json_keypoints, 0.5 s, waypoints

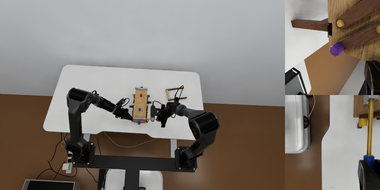R 221 -139 176, 0 27 -96, 100 -1 -1, 11. L 230 45 146, -22 -82 -54, 0 -55 83, 0. Camera -146 -27 1200, 47 0 -89, 5 -100 2
{"right": {"points": [221.7, -170.8, 291.7, 205.5, -138.8, 176.2, 236.9, -139.1, 175.9]}, "left": {"points": [256.1, 142.6, 210.7, 230.3, 39.2, 154.5, 230.2, 50.3, 137.8]}}

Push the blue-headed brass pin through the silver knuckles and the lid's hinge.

{"right": {"points": [220.7, -152.8, 291.9, 211.2, -121.7, 176.0, 231.2, -121.7, 176.1]}, "left": {"points": [256.5, 142.6, 210.4, 231.4, 39.3, 153.8, 231.3, 50.3, 137.2]}}
